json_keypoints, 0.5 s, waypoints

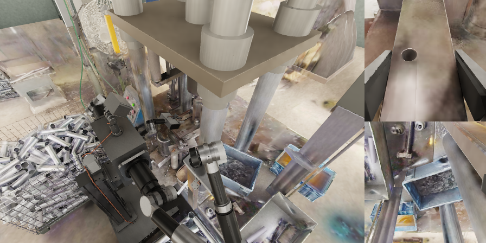R 179 -488 547, 29 1 -96, -1 100 1, 82. L 495 95 231, 89 -3 -46, -4 -100 0, 38. Camera -87 -676 1238, 42 54 -73, 79 -61 0
{"right": {"points": [144.8, -489.7, 661.7, 179.9, -539.2, 546.3, 178.7, -437.3, 547.2]}, "left": {"points": [388.3, 98.9, 286.1, 493.7, 65.8, 230.9, 496.0, 123.8, 231.1]}}

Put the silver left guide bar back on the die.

{"right": {"points": [144.8, -489.9, 661.8, 179.9, -539.1, 546.3, 178.7, -437.4, 547.4]}, "left": {"points": [389.3, 99.9, 275.1, 491.9, 59.6, 215.6, 494.9, 131.1, 215.5]}}
